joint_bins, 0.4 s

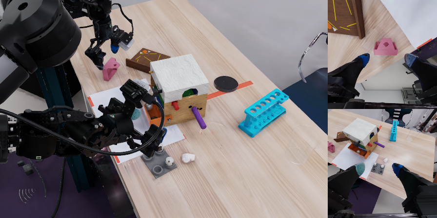R joints -68 24 32 131 28 28 -13, 160 -198 217, 75 33 -58, 41 -91 0, 69. L joints -1 -52 29 96 -38 -21 70, 189 240 70, 0 -1 -100, -73 -68 0, 89. Camera -18 -644 771, 29 62 -73, 91 -43 0

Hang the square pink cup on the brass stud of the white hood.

128 128 128 128 128 128 128 190 124 126 137 121 129 129 119 242
